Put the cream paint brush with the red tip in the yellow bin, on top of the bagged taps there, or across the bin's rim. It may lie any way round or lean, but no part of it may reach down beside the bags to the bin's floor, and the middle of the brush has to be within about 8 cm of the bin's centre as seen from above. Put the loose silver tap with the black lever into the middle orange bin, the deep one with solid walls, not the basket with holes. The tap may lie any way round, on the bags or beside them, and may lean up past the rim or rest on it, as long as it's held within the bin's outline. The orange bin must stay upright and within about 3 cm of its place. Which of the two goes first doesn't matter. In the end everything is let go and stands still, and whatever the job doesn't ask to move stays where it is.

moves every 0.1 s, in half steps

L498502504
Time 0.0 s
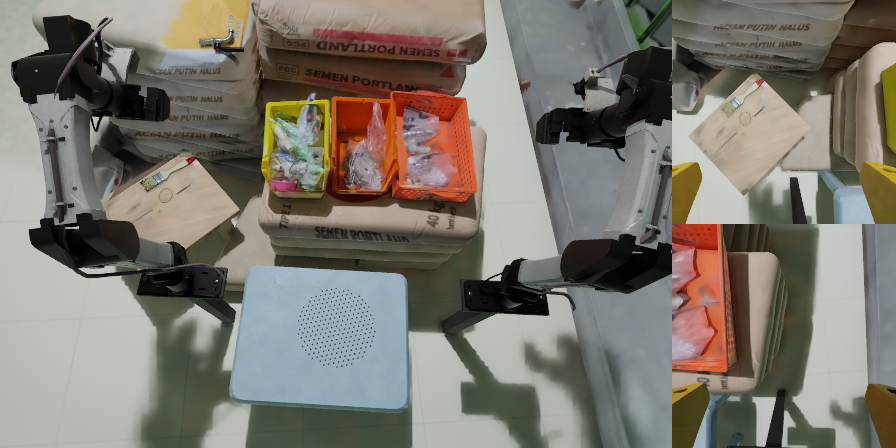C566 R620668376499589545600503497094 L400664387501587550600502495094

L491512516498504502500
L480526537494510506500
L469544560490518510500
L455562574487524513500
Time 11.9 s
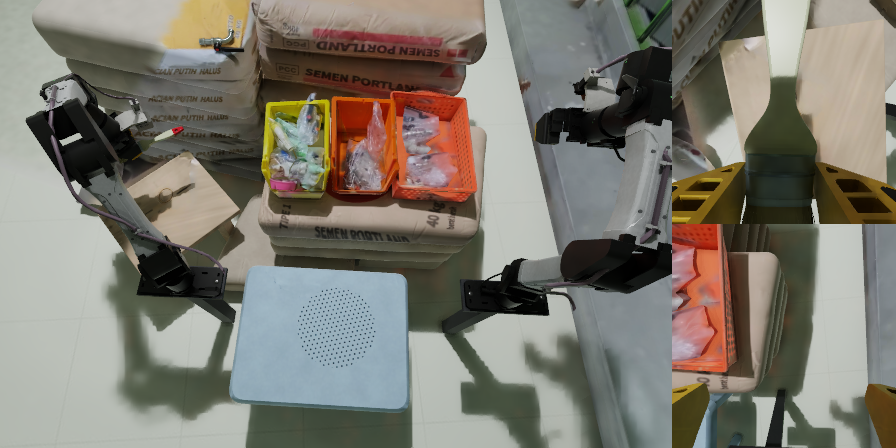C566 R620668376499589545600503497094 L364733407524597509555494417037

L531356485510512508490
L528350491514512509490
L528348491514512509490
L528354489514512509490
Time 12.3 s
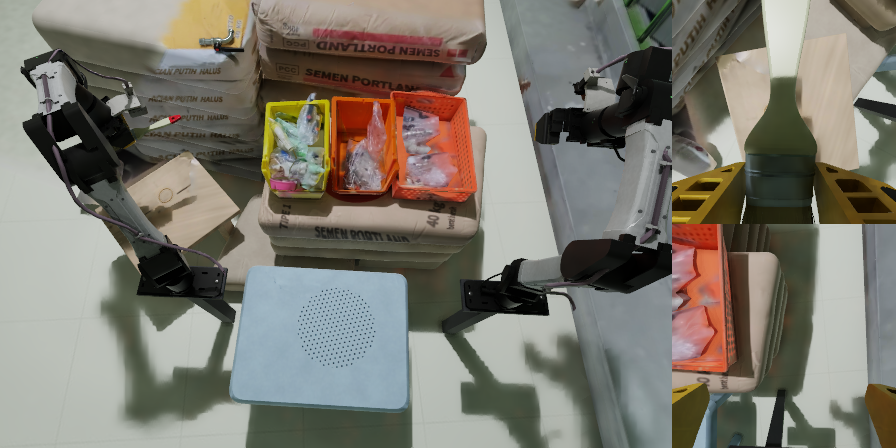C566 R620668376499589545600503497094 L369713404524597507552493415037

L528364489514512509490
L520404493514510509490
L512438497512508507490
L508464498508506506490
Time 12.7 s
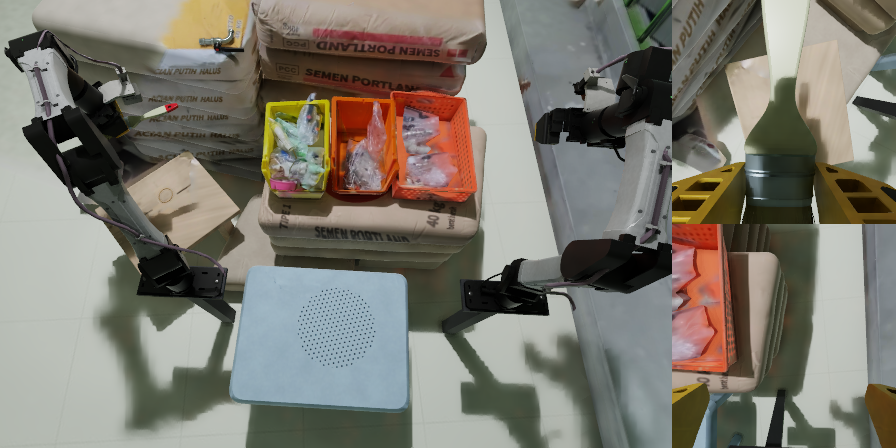C566 R620668376499589545600503497094 L371702403523597509549497413037

L506472498508506506490
L506474498508504506490
L506474498506504506490
L508474496506504504490
L506474498506504506490
L506474498506504506490
L506474498506504506490
L506474498508504506490
L506474498508504506490
L506476496506504506490
L506476496506504504490
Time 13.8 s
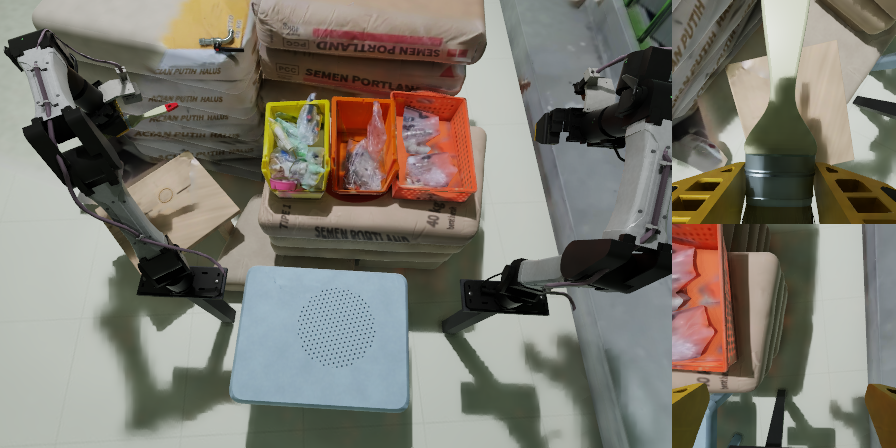C566 R620668376499589545600503497094 L371701403523597510549497413037

L504478496506504504490
L504478496506504504490
L504478496506504504490
L504478496506502504490
L504478496506502504490
L504478496506502504490
L504478496506502504490
L504478496506502504490
L504478496506502504490
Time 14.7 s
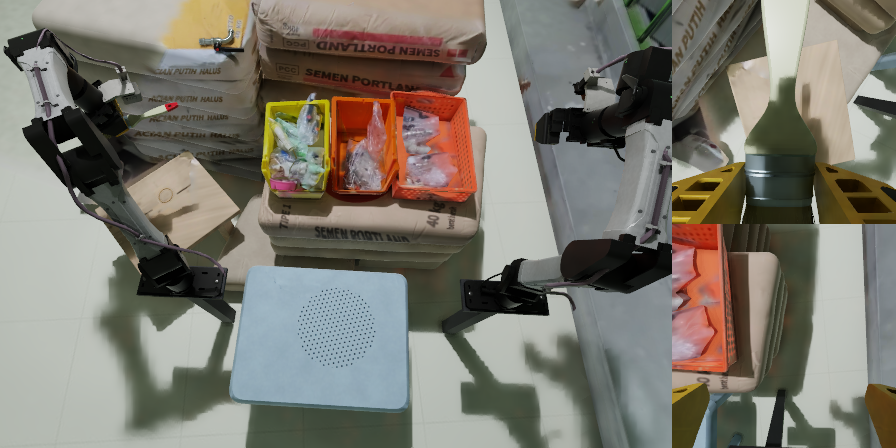C566 R620668376499589545600503497094 L372700403523597511548498413037

L504480496504502504490
L502488498
hold
hold
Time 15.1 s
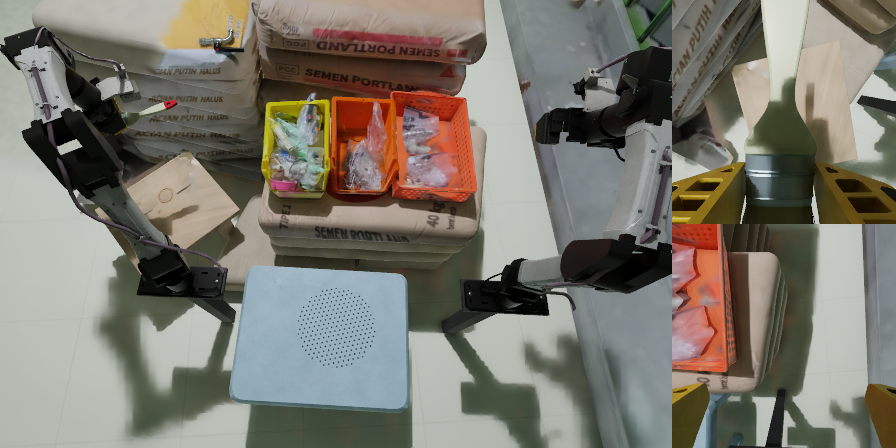C566 R620668376499589545600503497094 L372698403522597512548500412037

hold
L510500504
L533498512500506502490
L567494523500510502490
L605488527500514502490
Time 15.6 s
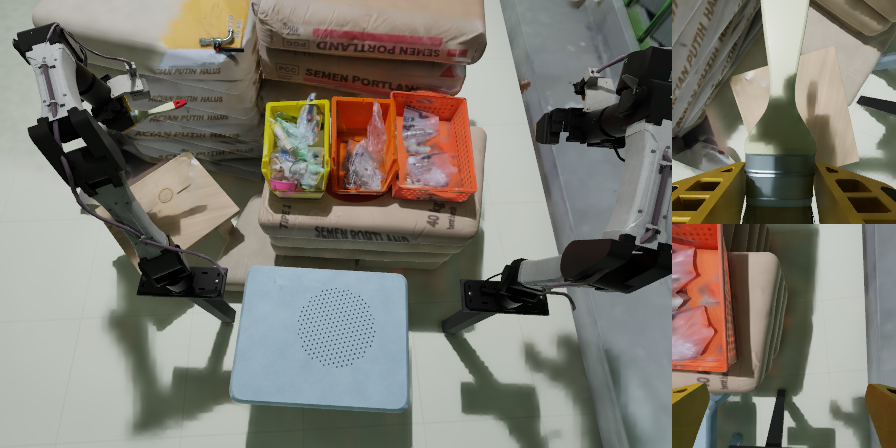C566 R620668376499589545600503497094 L380698405522597511542501409037

L639484526502514502490
L665482516502514502490
L686486499500514500490
L695492481496514500490
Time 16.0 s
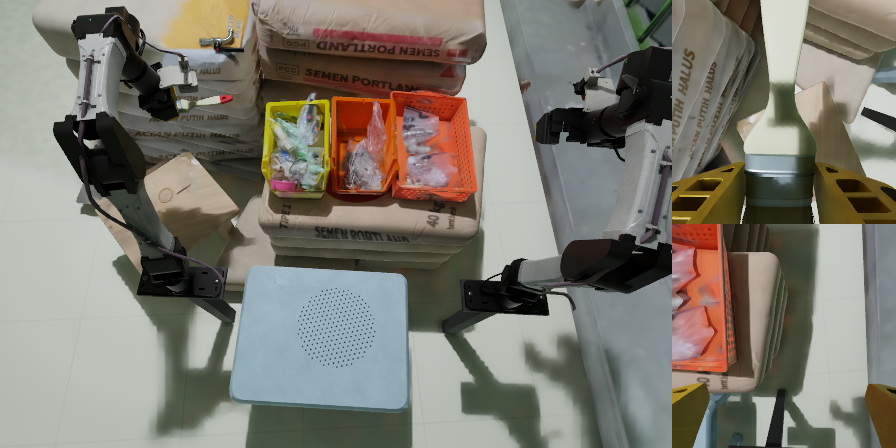C566 R620668376499589545600503497094 L410692409523597512525506403037

L696494463494514500490
L688496445496512498490
L675496432496510498490
L654496421496508498490
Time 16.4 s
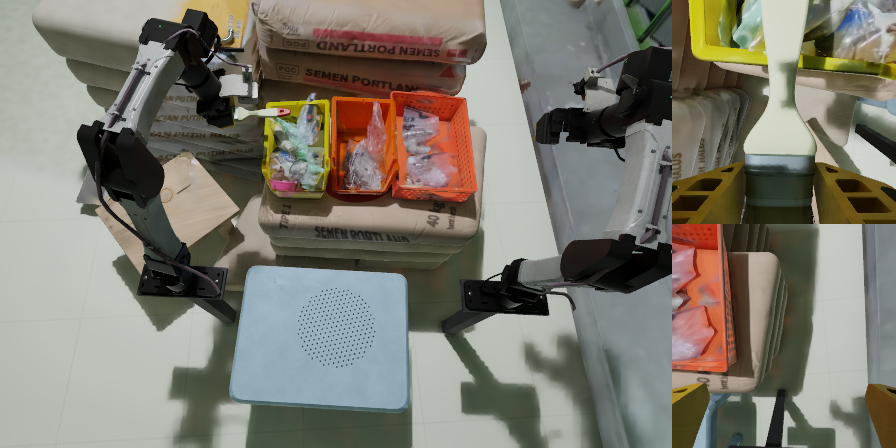C566 R620668376499589545600503497094 L445689400527596509508507401037

L630498418494506498490
L601504423494502500490
L571508439494498500490
L540512460494494502490
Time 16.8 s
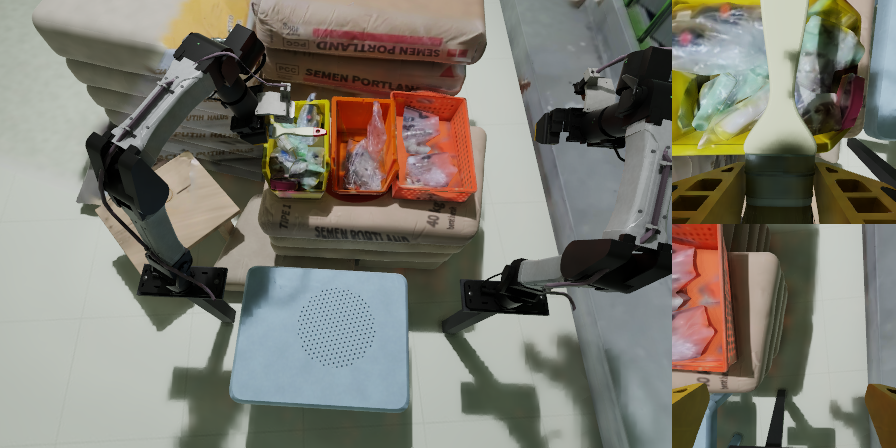C566 R620668376499589545600503497094 L464686388530595507499507400037

L513514481494490504490
L498516496496490504490
L492518500496490504490
L492518500496492504490
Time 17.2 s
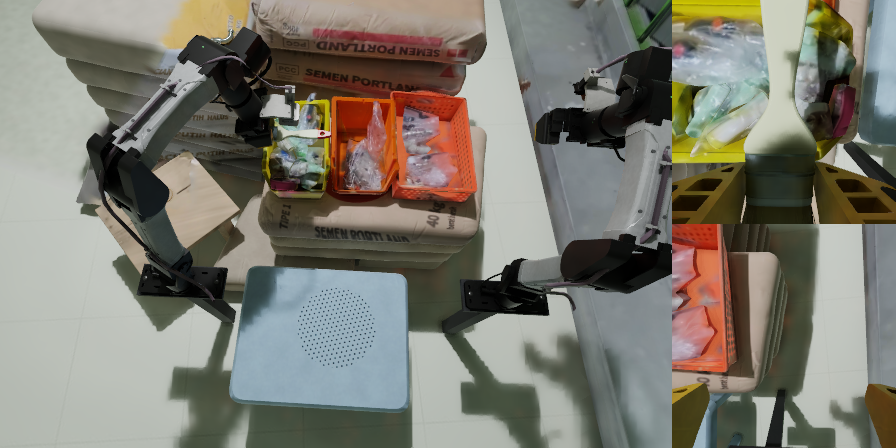C566 R620668376499589545600503497094 L465686386530595507501507400037

L492516500496494504490
L492516500496494504490
L492516500498494504490
L492516500498494504490
L492516500496494504490
L492516500496494504490
L492516500496494504490
L492516500496494504490
L492516500496494504490
L492516500496494504490
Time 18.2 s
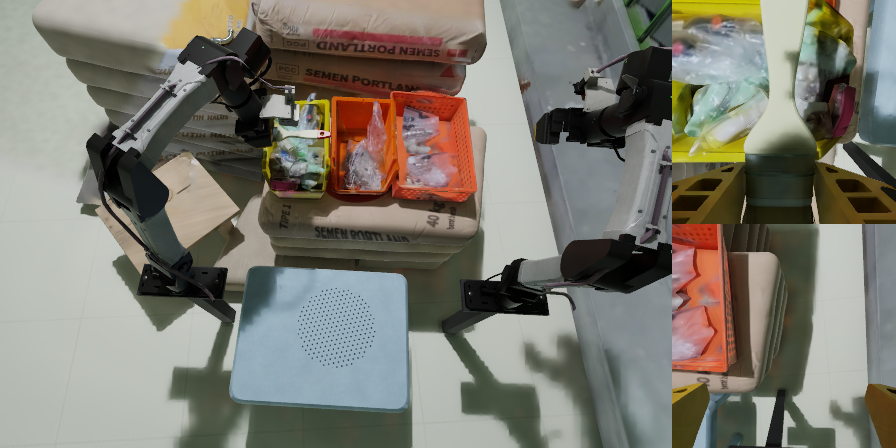C566 R620668376499589545600503497094 L465686386530595507501507400037

L492514500498494504490
L494510502
L496504502
hold
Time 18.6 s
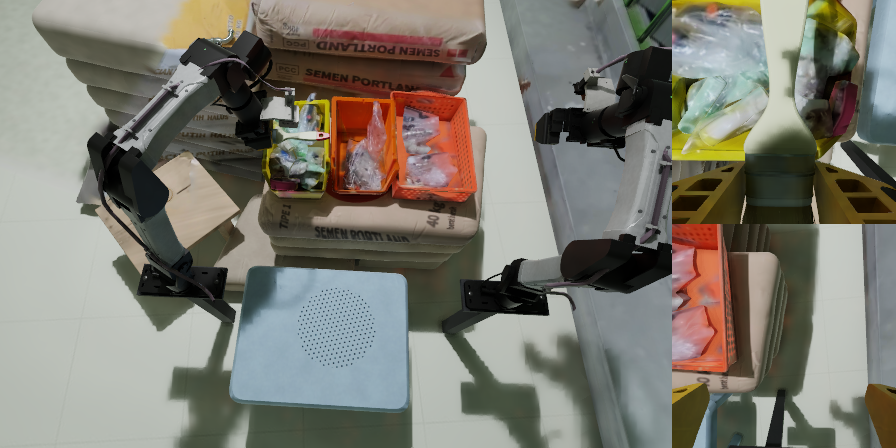C566 R620668376499589545600503497094 L464688386528596506503505400037

hold
hold
L500528502
L502548504500502500490
L498548500
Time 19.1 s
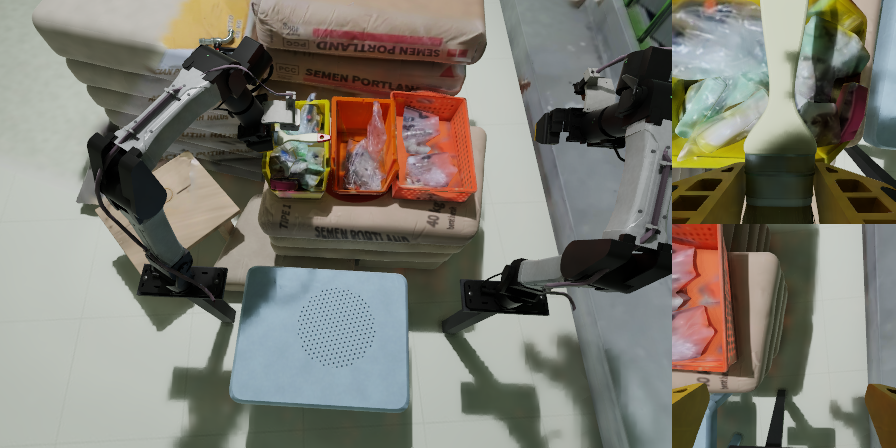C566 R620668376499589545600503497094 L465693387529596507503507400037

L498544498
L500538500
L498536500
L498530498
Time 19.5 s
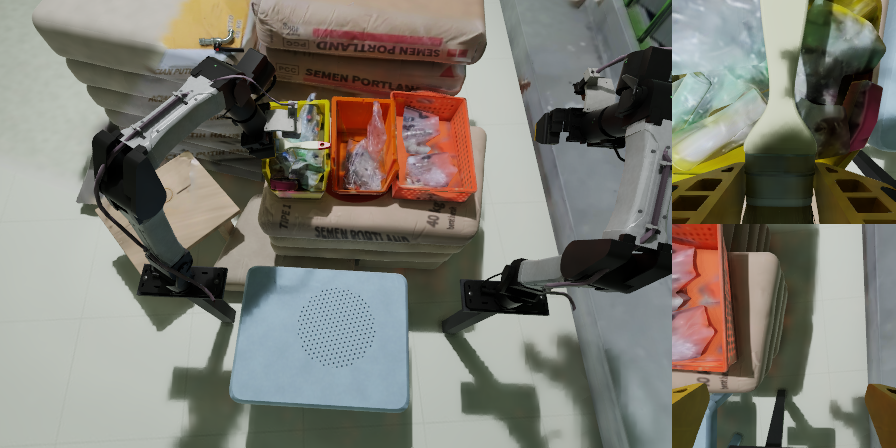C566 R620668376499589545600503497094 L465700387528596506503506400037

L498522498
L498516498
L498514498
L498516500
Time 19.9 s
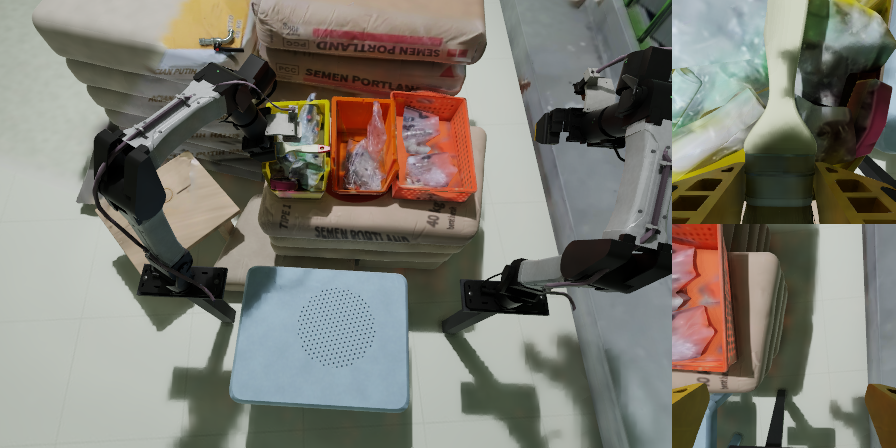C566 R620668376499589545600503497094 L465703387528596506503506400037

L498518500
L498516500
L498508498
hold
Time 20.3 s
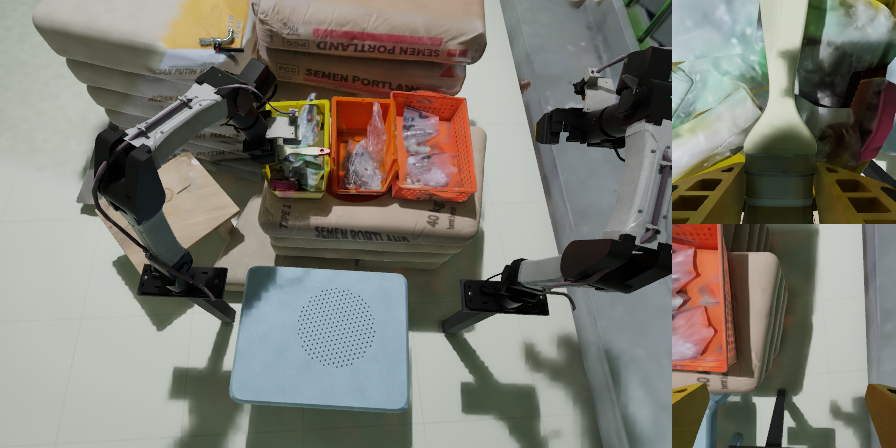C566 R620668376499589545600503497094 L465705387528596506503505400037

hold
hold
L500500500500502500521
L500500500500502500521
L500500500500502500518
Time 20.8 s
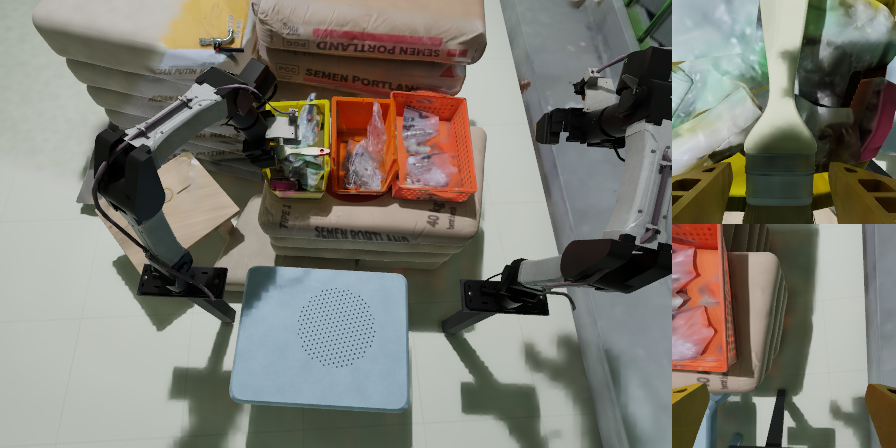C566 R620668376499589545600503497094 L465705387528596506503505400057

hold
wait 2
L498476500
L498450498
L496422506504498496500
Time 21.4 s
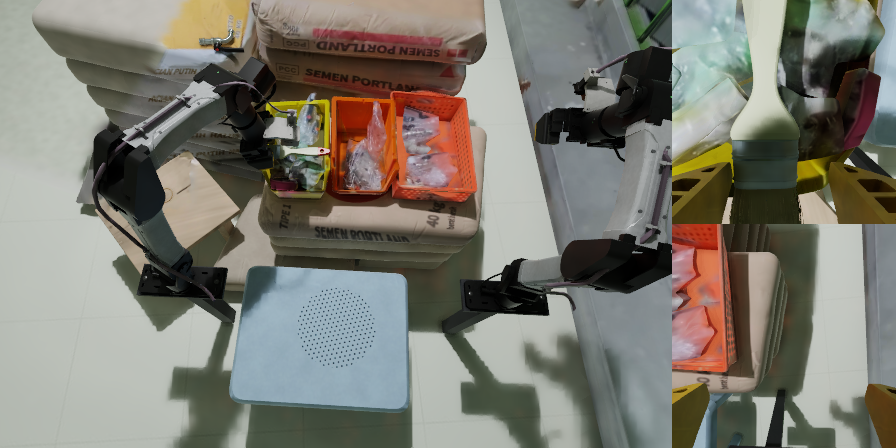C566 R620668376499589545600503497094 L463702385526596503502503400057

L497406518510494494500
L485408519512482489500
L475410523513470485500
L465416530511460483500
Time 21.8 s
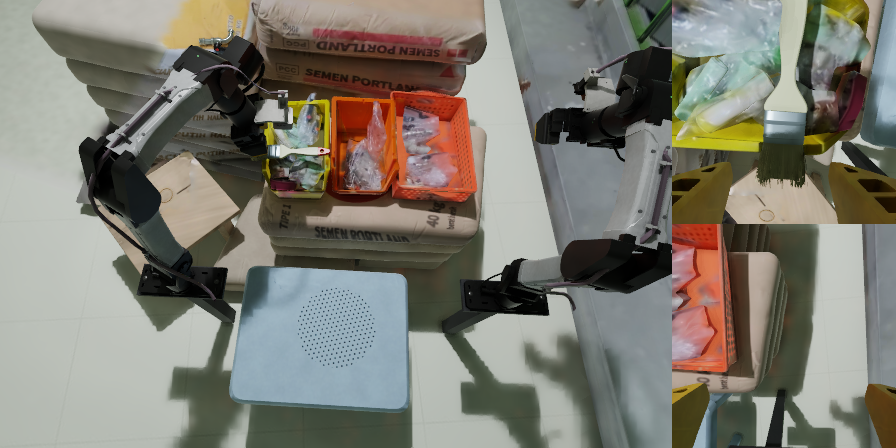C566 R620668376499589545600503497094 L460689387530595510510508401057

L464420536511456481500
L462434552509454480500
L463446562509454480500
L465458572509454480500
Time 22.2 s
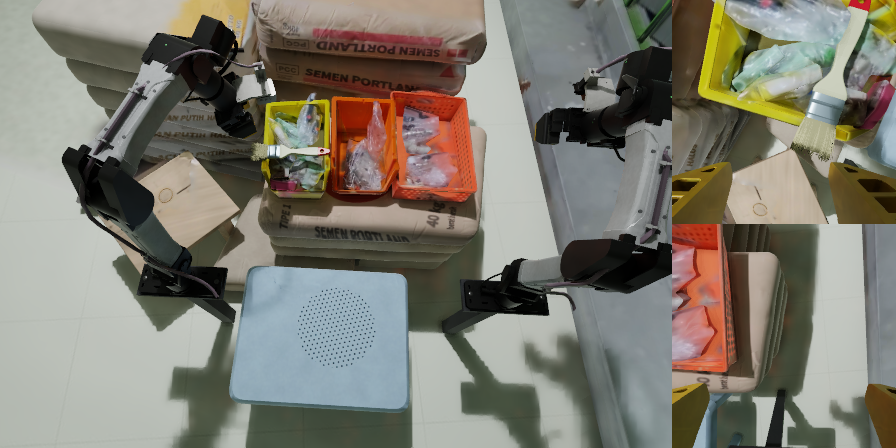C566 R620668376499589545600503497094 L454681394533592522530512405057

L467464576509454480500
L470472577507456480500
L470480581507456480500
L470488585505456478500
